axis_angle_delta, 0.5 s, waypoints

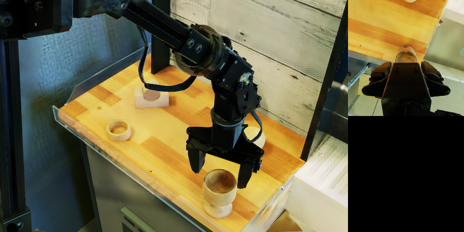R 275 -19 85, 1 0 -100, 33 -95 0, 56. Camera -54 -248 547, 53 51 -68, 69 -72 0

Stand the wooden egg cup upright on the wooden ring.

position: 0.1 -0.1 -4.0; rotation: 0.63 -0.45 -0.64 0.8
